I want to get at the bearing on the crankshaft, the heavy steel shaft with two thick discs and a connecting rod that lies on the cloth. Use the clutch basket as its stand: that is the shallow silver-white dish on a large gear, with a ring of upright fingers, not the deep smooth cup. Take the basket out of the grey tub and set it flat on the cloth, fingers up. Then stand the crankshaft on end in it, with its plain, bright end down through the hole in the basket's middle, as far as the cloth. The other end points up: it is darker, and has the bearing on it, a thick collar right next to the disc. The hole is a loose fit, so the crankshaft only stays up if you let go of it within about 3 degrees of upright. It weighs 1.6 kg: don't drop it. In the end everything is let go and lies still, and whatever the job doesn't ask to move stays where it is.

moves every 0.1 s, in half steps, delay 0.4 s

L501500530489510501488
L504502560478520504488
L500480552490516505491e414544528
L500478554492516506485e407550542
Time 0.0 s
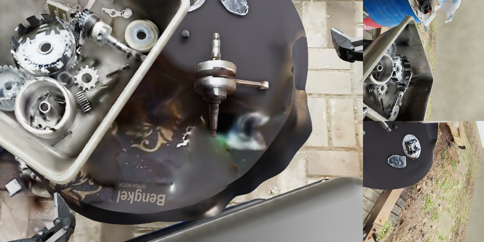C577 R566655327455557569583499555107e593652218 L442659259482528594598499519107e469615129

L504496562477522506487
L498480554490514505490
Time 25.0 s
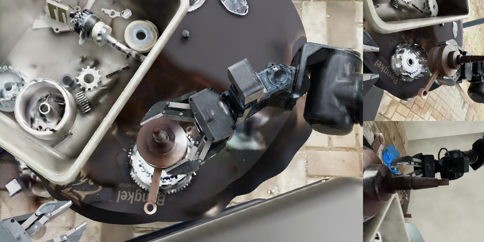C577 R488665273412502453453506588074e609629276 L461668249561564547562500421032e392571174

R497490495
R497494495
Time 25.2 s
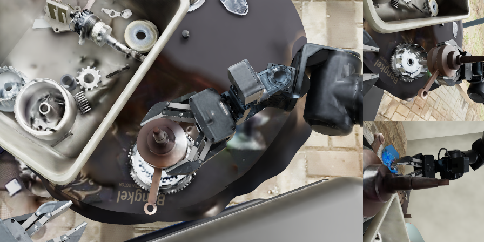C577 R488665273412501453453506588074e609629276 L461668249561564547562500421032e392571174

R499496497
hold
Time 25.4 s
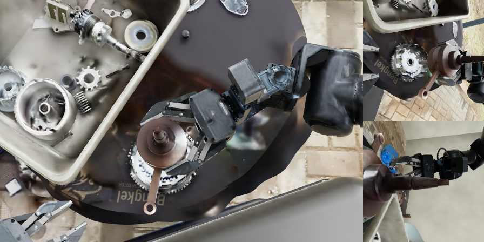C577 R487664273412500453453506588074e609629276 L461668249561564547562500421032e392571174

hold
hold
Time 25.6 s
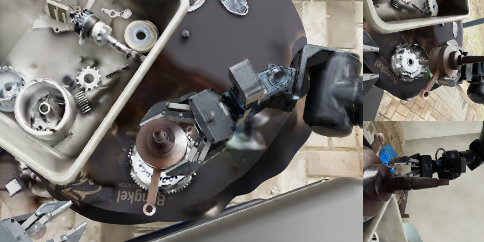C577 R487664272412499453453506588074e609629276 L461668249561564547562500421032e392571174

hold
R500504500
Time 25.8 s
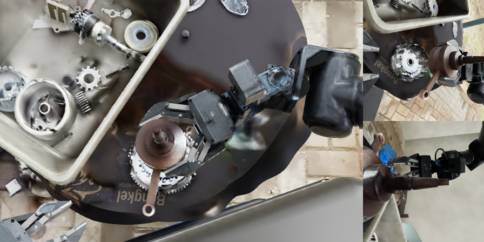C577 R487664272412499453453506588074e609629276 L461668249561564547562500421032e392571174

R500510500
R500512500
R500516500
R500516500502498501490
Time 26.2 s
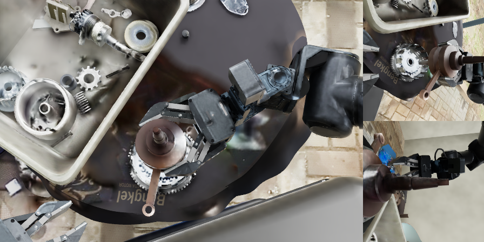C577 R487663272412499453453506588074e609629276 L461668249561564547562500421032e392571174

R500516500
R500516500
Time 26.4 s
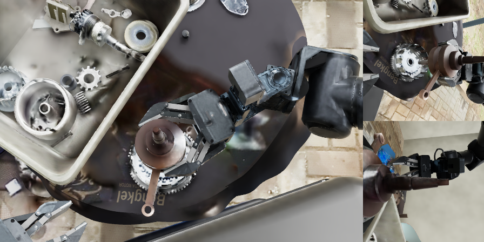C577 R487664272412498453453506588074e608630276 L461668249561564547562500421032e392571174

R500516500
R501516498
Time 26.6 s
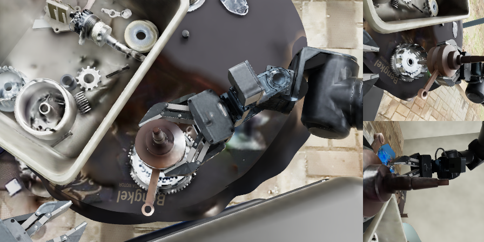C577 R487665272412498453453505588074e608630276 L461668249561564547562500421032e392571174

R501516498
R501516498500500500490
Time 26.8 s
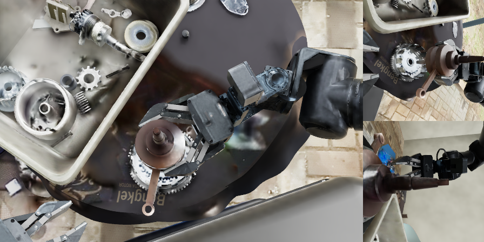C577 R487666272412498453453505588074e607631276 L461668249561564547562500421032e392571174

R501516498
R501518498
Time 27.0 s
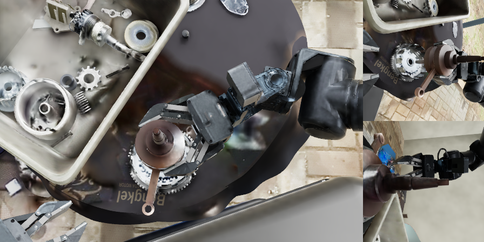C577 R487667272412498453453505588074e606632275 L461668249561564547562500421032e392571174

R501516498
R501518498
